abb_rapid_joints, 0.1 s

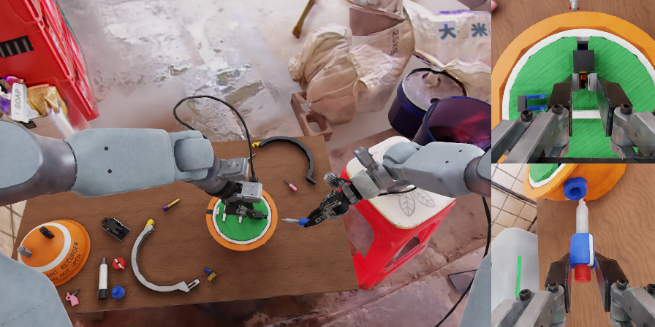R joints -144 -54 51 69 104 2 -76, 399 -160 517, -32 81 -49, 71 -13 -69, 21. L joints 123 70 -64 -98 -77 8 33, 421 -9 562, -8 -42 -90, -98 19 0, 19. Camera 103 31 1381, 50 -4 -87, -8 -100 0
T_ROB_R: MoveAbsJ [-144.3,-54.2,50.9,68.6,103.9,1.8,-76.1], vmax, fine, tool0;
T_ROB_R: g_MoveTo 21.1;
T_ROB_L: MoveAbsJ [122.9,69.9,-64.0,-98.2,-76.9,8.2,33.4], vmax, fine, tool0;
T_ROB_L: g_MoveTo 18.6;

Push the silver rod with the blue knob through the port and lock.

T_ROB_R: MoveAbsJ [-145.0,-54.4,51.6,68.2,104.1,1.1,-76.3], vmax, fine, tool0;
T_ROB_R: g_MoveTo 0.0;
T_ROB_L: g_MoveTo 0.0;
